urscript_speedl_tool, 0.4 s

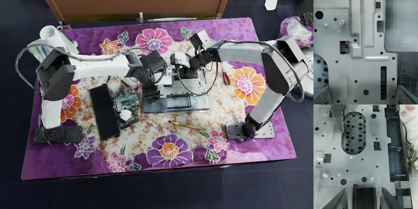R 87 792 474, -66 75 -6, -8 1 100, 33. L -4 810 404, 36 93 2, 7 -1 -100, 65. Camera 853, 0 92 38, 100 1 0

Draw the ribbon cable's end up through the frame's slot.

speedl(in_tool([0.017, -0.004, -0.114, 0.02, -0.01, 0.00]), a=5) # right
rq_move(167) # right
speedl(in_tool([0.000, 0.000, 0.000, 0.00, 0.00, 0.00]), a=5) # left
rq_move(192) # left
